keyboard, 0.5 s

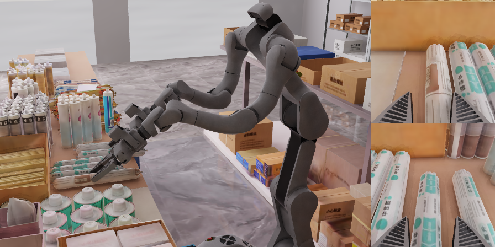R -324 774 1815, -76 62 -18, -23 -1 97, 66. L -353 779 1553, -76 62 -21, -27 0 96, 56. Base. Camera 825, 0 34 94, 100 0 0

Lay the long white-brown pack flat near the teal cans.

R> a3 f8 s1 x1 L> f4 w1
